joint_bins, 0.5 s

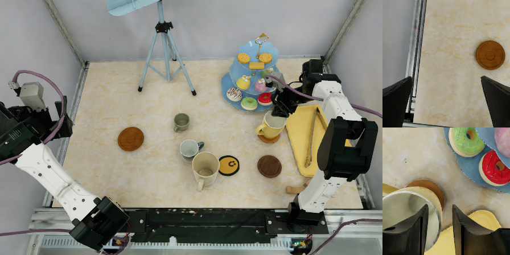R joints -6 101 81 -52 -37 -61, 388 -268 113, 30 57 -77, 88 -48 -2, 29. L joints 49 62 79 -63 35 29, 228 446 292, 80 7 -59, 10 -100 1, 89. Camera -160 12 950, 49 4 -87, 1 -100 -4

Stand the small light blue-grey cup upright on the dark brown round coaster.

134 125 166 90 126 132 85 128 128 128 128 128 128 255
